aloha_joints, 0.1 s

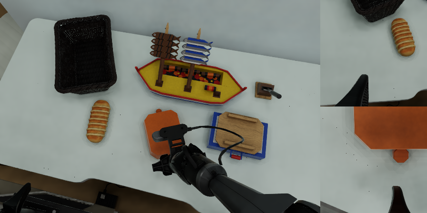R joints 48 116 -55 -4 24 25, 238 -36 81, 11 7 -99, 44 -90 -1, 44. L joints -2 -1 -28 0 74 2, 84 298 315, 76 -2 -65, -7 -100 -5, 100. Camera 116 -16 823, 36 8 -93, 23 -97 0
[-0.037, -0.021, -0.490, 0.009, 1.288, 0.043, 1.00, 0.832, 2.027, -0.953, -0.068, 0.419, 0.433, 0.44]

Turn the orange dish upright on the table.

[-0.037, -0.021, -0.490, 0.009, 1.288, 0.043, 1.00, 0.842, 2.084, -0.985, -0.069, 0.403, 0.437, 0.44]
